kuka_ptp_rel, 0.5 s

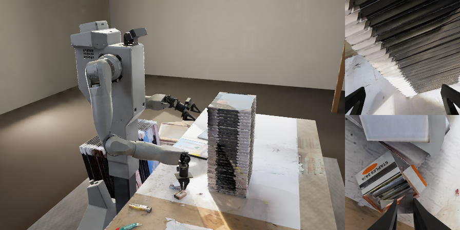R joints -13 -16 41 72 70 0 74, 467 -84 54, -1 -4 -100, 83 56 -3, 19. L joints -30 16 -1 -133 -6 36 0, 443 258 419, 93 2 -38, -12 -93 -34, 89. Camera 984 -1643 1142, -33 88 -34, 94 35 0

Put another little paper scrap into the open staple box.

R: PTP_REL {A1 -0.01, A2 -0.68, A3 0.83, A4 -0.85, A5 0.02, A6 2.07, A7 -1.31}
R: GRIP(13.9)
L: GRIP(89.3)
